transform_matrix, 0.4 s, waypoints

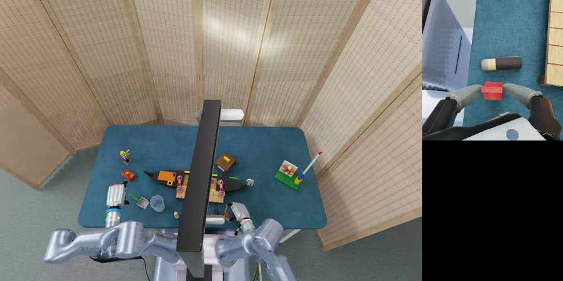R 197 -127 62, -8 60 -79, 100 7 -5, 23, tips 3 76 131, 5 122 137, -7 87 84, -25 86 81, -44 91 80. L 274 377 172, 46 -27 -85, 89 20 42, 98, tips -2 38 136, -2 153 144, 11 83 87, 29 83 82, 48 89 80. Camera -164 -31 1333, 55 0 -83, 2 -100 2
right matrix: -0.029 0.996 -0.082 0.197 0.796 0.073 0.601 -0.127 0.605 -0.048 -0.795 0.062; gripper: 0.023; thumb: 0.003 0.076 0.131; index: 0.005 0.122 0.137; middle: -0.007 0.087 0.084; ring: -0.025 0.086 0.081; little: -0.044 0.091 0.080
left matrix: -0.060 0.886 0.460 0.274 0.943 0.202 -0.266 0.377 -0.329 0.418 -0.847 0.172; gripper: 0.098; thumb: -0.002 0.038 0.136; index: -0.002 0.153 0.144; middle: 0.011 0.083 0.087; ring: 0.029 0.083 0.082; little: 0.048 0.089 0.080

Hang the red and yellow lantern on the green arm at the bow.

right matrix: -0.028 0.996 -0.086 0.196 0.797 0.074 0.599 -0.129 0.603 -0.052 -0.796 0.090; gripper: 0.000
left thumb: -0.001 0.038 0.136
